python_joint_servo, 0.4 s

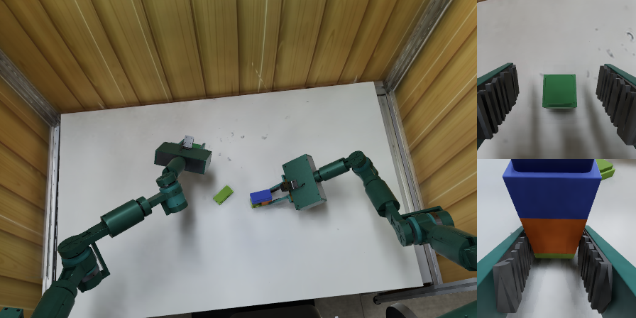R joints -67 85 97 -34 62 75 -120, 408 -91 24, -13 82 -56, 99 15 -1, 32. L joints 43 85 -20 -51 -12 47 -60, 593 140 72, 61 -20 -77, -32 -95 -1, 59. Camera 47 33 1385, 35 -2 -94, -11 -99 -2
right.servo_j([-1.178, 1.476, 1.698, -0.589, 1.084, 1.315, -2.094])
right.gripper.move(0.032)
left.servo_j([0.758, 1.481, -0.351, -0.898, -0.208, 0.822, -1.041])
left.gripper.move(0.059)

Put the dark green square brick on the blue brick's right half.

right.gripper.move(0.000)
left.servo_j([0.773, 1.529, -0.339, -0.764, -0.177, 0.729, -1.069])
left.gripper.move(0.058)
